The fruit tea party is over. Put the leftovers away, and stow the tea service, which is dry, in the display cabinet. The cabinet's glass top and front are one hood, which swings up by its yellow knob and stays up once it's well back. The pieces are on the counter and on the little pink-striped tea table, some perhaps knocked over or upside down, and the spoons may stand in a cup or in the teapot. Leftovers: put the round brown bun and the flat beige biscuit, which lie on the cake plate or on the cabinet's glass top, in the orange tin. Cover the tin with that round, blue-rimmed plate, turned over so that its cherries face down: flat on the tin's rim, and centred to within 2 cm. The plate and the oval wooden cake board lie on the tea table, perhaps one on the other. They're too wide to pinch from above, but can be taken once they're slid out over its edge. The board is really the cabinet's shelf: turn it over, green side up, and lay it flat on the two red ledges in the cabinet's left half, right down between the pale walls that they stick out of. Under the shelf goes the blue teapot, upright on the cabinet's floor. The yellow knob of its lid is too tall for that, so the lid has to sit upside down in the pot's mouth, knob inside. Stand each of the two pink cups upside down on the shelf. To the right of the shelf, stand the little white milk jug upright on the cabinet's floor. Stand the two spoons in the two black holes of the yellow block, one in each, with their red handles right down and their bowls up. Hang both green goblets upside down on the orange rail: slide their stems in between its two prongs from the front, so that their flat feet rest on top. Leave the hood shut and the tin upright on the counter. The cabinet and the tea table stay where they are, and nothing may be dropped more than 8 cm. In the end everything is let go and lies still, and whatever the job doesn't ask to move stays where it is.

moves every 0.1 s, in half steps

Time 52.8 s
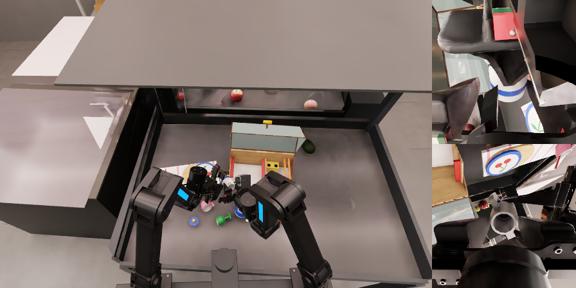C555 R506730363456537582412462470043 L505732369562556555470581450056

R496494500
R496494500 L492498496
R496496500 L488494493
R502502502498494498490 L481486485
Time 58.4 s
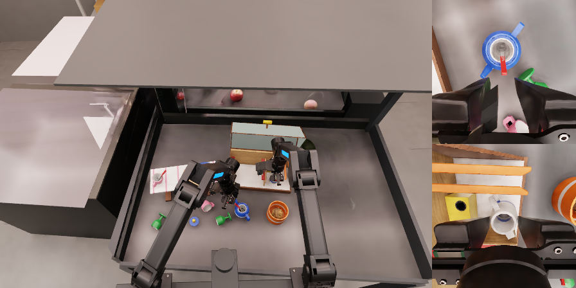C555 R565779394501600500494500400043 L515774361527595485467494406030

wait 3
R500506502
R500514502
R498520504
R496518506
R496510506
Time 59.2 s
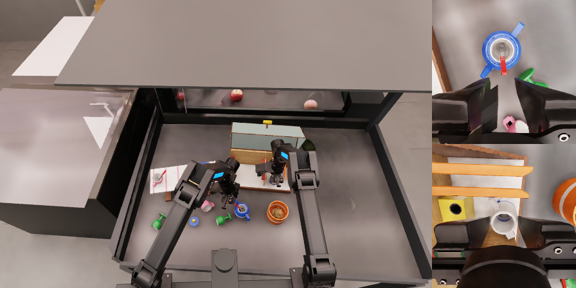C555 R565782393501600499494499400043 L515774361527595485467494406030

R496508506
R496512506
R498514506
R496514504
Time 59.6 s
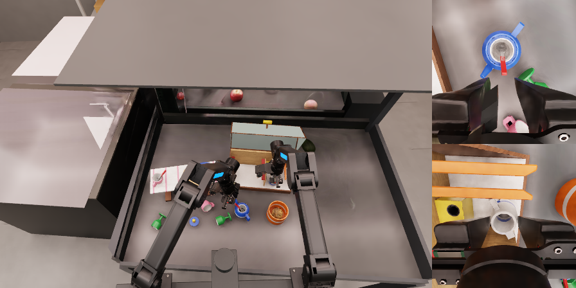C555 R564785393501600500494500400043 L515774361527595485467494406030

R496510506
R498506506
R498502504
R498498504502498498514
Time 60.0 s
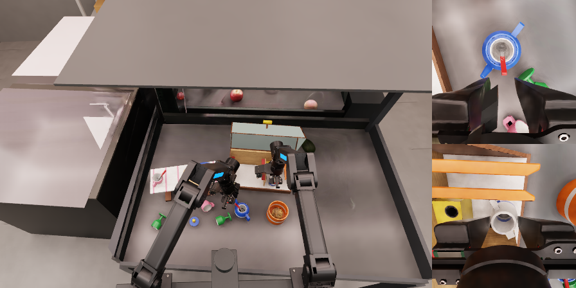C555 R564786394501600500494500400044 L515774361527595485467494406030

R498498504502498500513
R498498504500500500510
hold
hold
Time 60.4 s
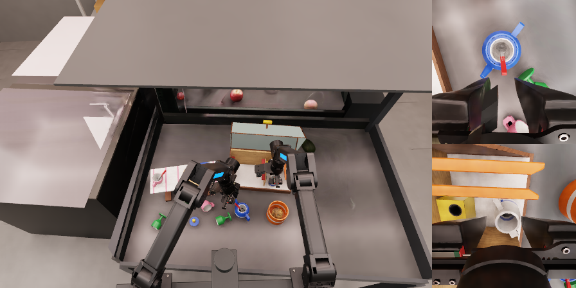C555 R564785395501600501494501400055 L515774361527595485467494406030

R500502496
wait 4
R500492498 L502508500502498502500
R500484500 L504514498504498504500
R500462500 L506520496508498506500
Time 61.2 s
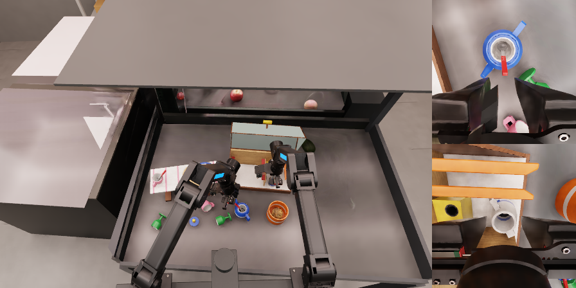C555 R564784393501600499494499400055 L515775361525596487468495405030

R500444506 L508520492510496507500
R500450492500508504500 L509520490512496509500
R501468474495516510500 L508518494514494509500
R498486458491526518500 L510518499512496507500
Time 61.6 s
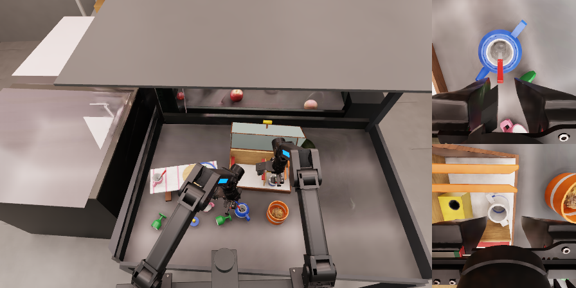C555 R564777390497600497489496401055 L516780359520598493470499405030

R496490458489532519500 L508516502510496505500
R488486459489532521500 L506522502506498502500
R482484461491532522500 L504528498
R476480461491532522500 L504522496
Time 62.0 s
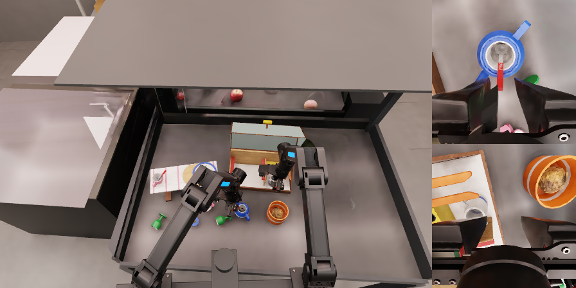C555 R562775380483598490471485405055 L517784359518598495471501404030

R476478463491532522500 L506510500
R472476466491532522500 L506502504
R472474468491532522500 L504500504
R468472468491532522472 L502500502502500500470
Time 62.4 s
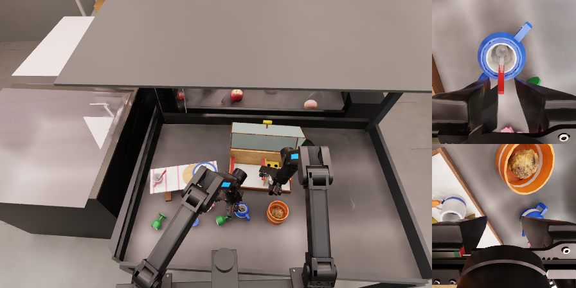C555 R556772372469594487456474414049 L518785359518598496471501404023

R466470470489532521472 L500502500502500500470
R461468472489532521483 L500500500502500500484
R459468472489532521500 L500500498500500500494
R457466474491532522500 L500502498500500500494
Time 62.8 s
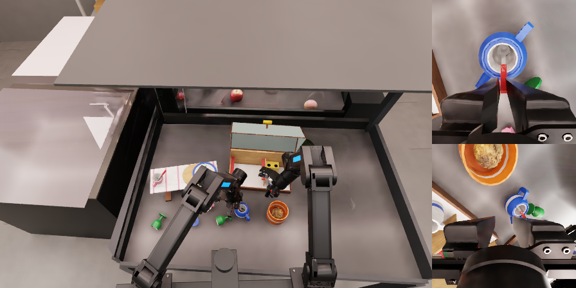C555 R550767364455588486445460427027 L518785359519598497472502404007

R455464476491532522500 L500502498500500500494
R455464480491532522500 L500490498
R455462482491532522500 L498480498
R453462481491532522500 L500460500
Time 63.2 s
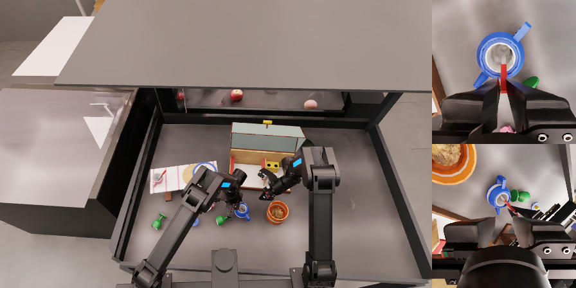C555 R541761358441580490438448442027 L517783358518598496471502404007

R453462483491532522500 L502442504
R453462487491532522500 L502434506500496494494
R454462490491532522500 L498436506499490490494
R452462489491530522500 L498440504495482482494
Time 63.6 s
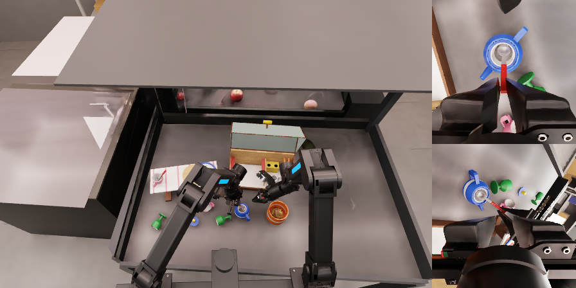C555 R533754353430572496435435459027 L517773358521598497475502403007

R454462492491530522500 L498440504495474474494
R454462494491532522500 L498442504496470468494
R456464498491532522500 L498442506496470466494
R456464500491532522500 L496446506496470464494
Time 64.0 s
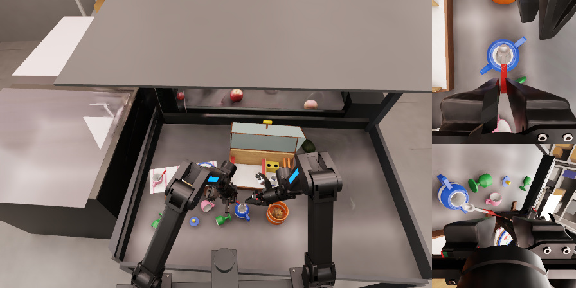C555 R524749350422563505438425478027 L515763358537593499493501400007

R458464502491532522500 L494448504496470462494
R458464504493532522500 L490454505496472462494
R460464506493532522500 L488456505496472460494
R462466508493532522500 L482460503496474460494
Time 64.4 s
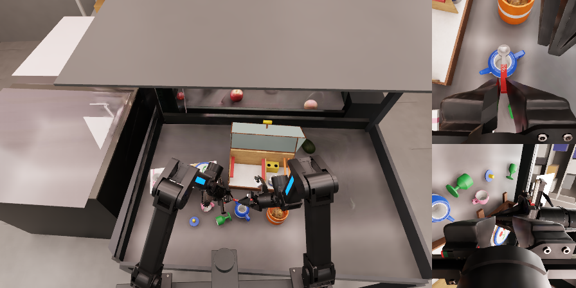C555 R517744347417553515446416496027 L511757356556583504512497401007

R463466512493534522500 L480462501496476458494
R467472512493534520500 L476464501496476458494
R471474514493536520500 L474466501498478456494
R475476517493536522500 L470466500498480456494
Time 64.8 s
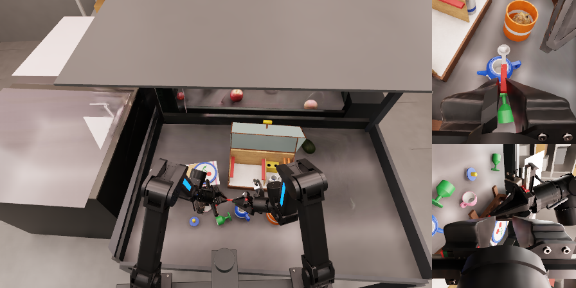C555 R510741347415545527457411513027 L504754354572568512527488404007

R477476519495536522500 L468468498498482456494
R483478519495534520500 L464470496498484454494
R487478519495532520500 L460474492498486454494
R493482520497526516500 L462470490498490456494
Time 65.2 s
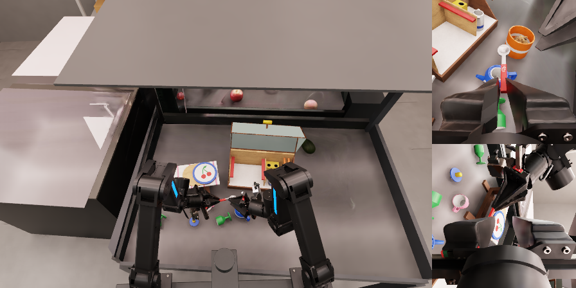C555 R506740347416538539471408526027 L496751352585548520534477409007

R497484518501518510500 L468470492500494462494
R499486514504514506500 L474472493502498468494
R501488512504510504500 L486478495503500478494
R501490510504506504500 L490478495503502482494
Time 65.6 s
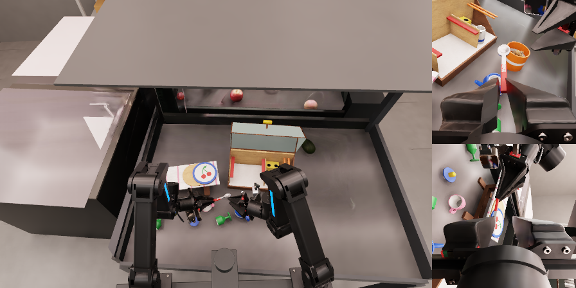C555 R506740348417535543476408529027 L492748351591535523534472410007

R503490510504506502500 L490478495501502482494
R503488510506506502500 L486480493501502482494
R503488510506506502500 L486482493501502484494
R502490508504504500500 L490482493501502486494
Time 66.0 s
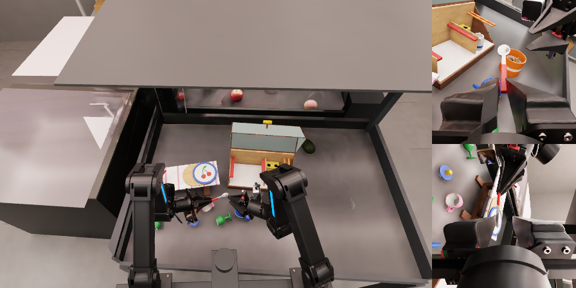C555 R506739349417534545477407528027 L489746351593528524533468411007

R502496504 L490482493501502486494
L490480493501504486494
L492482496503504488494
L498486496502504492494
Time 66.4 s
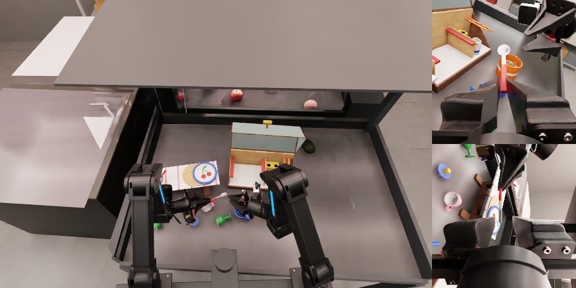C555 R506738350418534546477407528027 L488745350594523524531466411007

L500490496502502494494
L500490496
L500490496
L500490498
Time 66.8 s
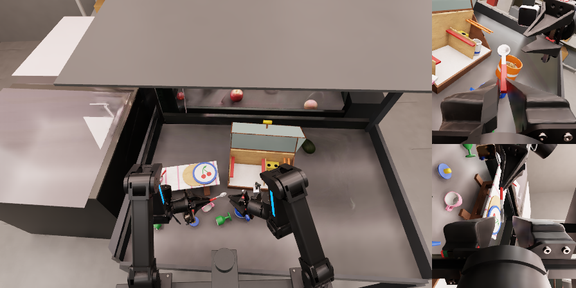C555 R506738350418534546477407528027 L488744350595522524530466411007

L500492498
L500494500
hold
hold
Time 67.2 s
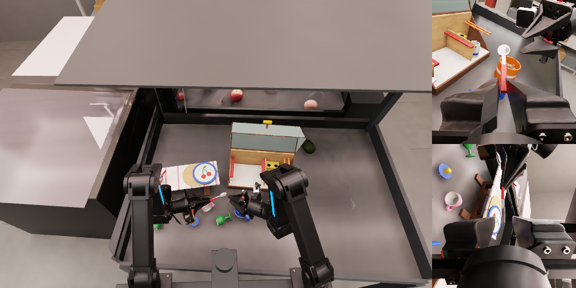C555 R506738350418534546477407528027 L488744350595521523529466411007

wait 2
R494502504
R488504505
R479506509
R478510507
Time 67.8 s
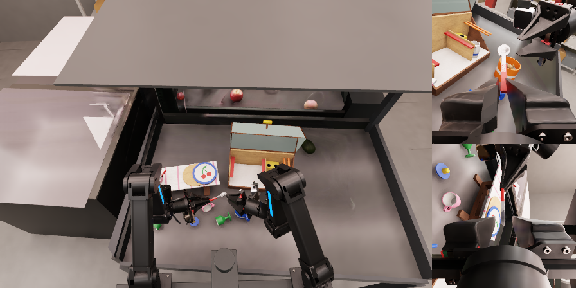C555 R503739351418534546477407527027 L488743350595521523529466411007

R478510507
R478510507498500498500
R478508509
R479510509
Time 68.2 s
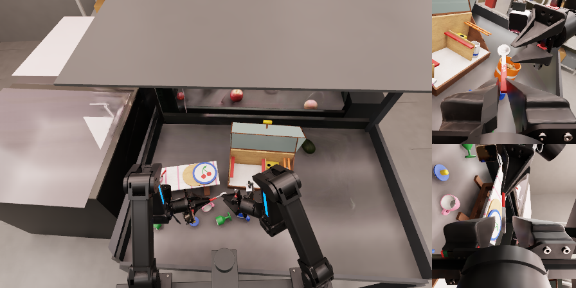C555 R499741352418535545475407527027 L488743350595521523529466411007

R488506507
R490506507
R490506507
R488508507
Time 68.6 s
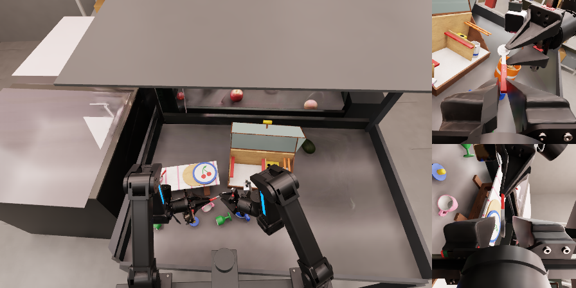C555 R497741353418535545475407527027 L488743350595521523529466411007

R488508507
R492506506
R494504504
R494504504
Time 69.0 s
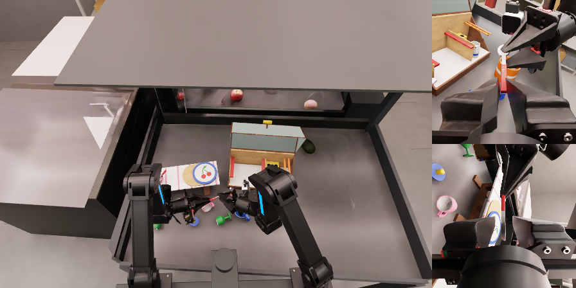C555 R495742354418535545475407527027 L488743350595521523529466411007

R494502502
R498502502
R500502502498500502472
R500502502498500502472
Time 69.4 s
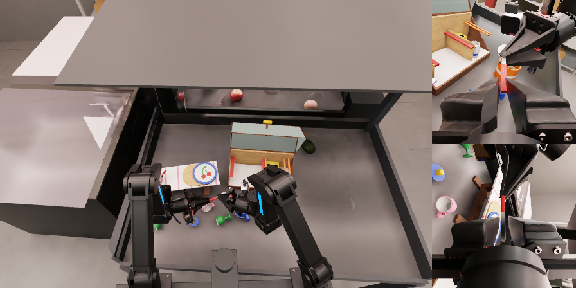C555 R495742354418535545475407527010 L488743350595521523529466411007

R500502502498500502486
R498500500498500502495
R500500500500500500495
R500500500500500500495
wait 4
L500500500500500500514
L500500500500500500512
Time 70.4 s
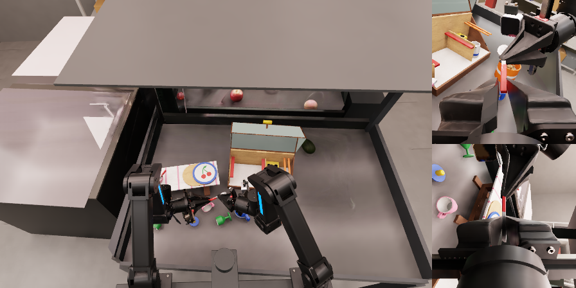C555 R495743354418535545476407528005 L487743350595521524529466410013

L500500500500500500509
hold
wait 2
L494500500
L488500497
